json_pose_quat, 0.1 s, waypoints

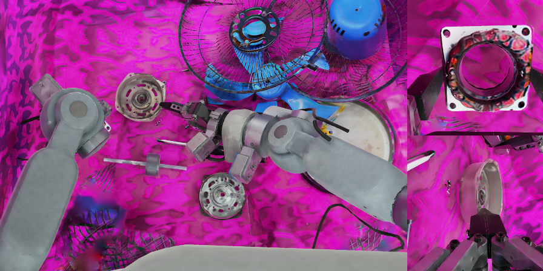R 389 123 42, 33 83 -44, 25 38 89, 0. L 338 280 29, 14 14 -98, 71 -71 0, 84. Camera 110 33 1202, 19 1 -98, 4 -100 0
{"right": {"position": [0.389, 0.123, 0.042], "rotation": [0.078, 0.198, 0.826, 0.523], "gripper": 0.000}, "left": {"position": [0.338, 0.280, 0.029], "rotation": [0.039, -0.919, -0.380, -0.095], "gripper": 0.084}}

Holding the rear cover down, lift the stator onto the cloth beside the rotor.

{"right": {"position": [0.390, 0.124, 0.049], "rotation": [0.078, 0.199, 0.824, 0.524]}, "left": {"position": [0.339, 0.280, 0.024], "rotation": [0.041, -0.919, -0.380, -0.094], "gripper": 0.068}}
